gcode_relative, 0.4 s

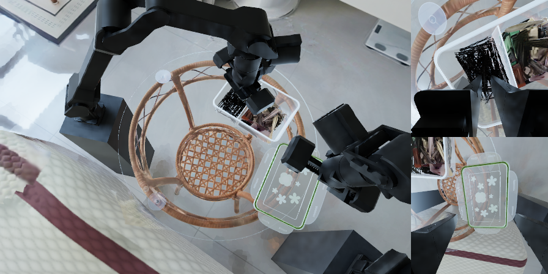R 104 -176 130, 4 16 -99, 1 -99 -16, 86. L 244 66 51, 0 0 -100, -45 -89 -1, 13. Camera -114 -41 721, 29 17 -94, 51 -86 0

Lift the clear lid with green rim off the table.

T2 G91 G1 X-0.9 Y0.4 Z21.3 A0.0 B0.0 C0.0 S14.8
